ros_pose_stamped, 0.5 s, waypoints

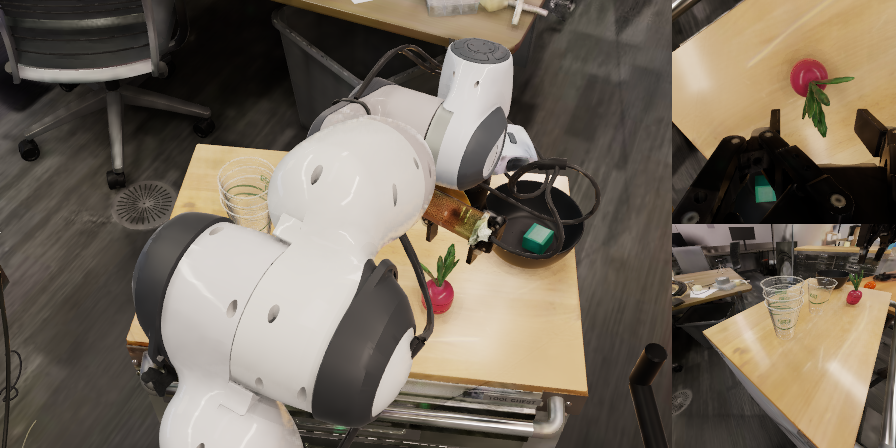R 458 -187 151, -3 -2 -100, 52 85 -3, 66. Camera -281 -107 1033, 65 8 -75, 12 -99 0
pose: {position: {x: 0.4585, y: -0.1867, z: 0.1510}, orientation: {x: -0.271, y: -0.962, z: 0.012, w: 0.012}}
gripper: {position: 0.0657}

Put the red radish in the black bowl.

pose: {position: {x: 0.4585, y: -0.1780, z: 0.0783}, orientation: {x: -0.359, y: -0.933, z: 0.002, w: 0.000}}
gripper: {position: 0.0656}
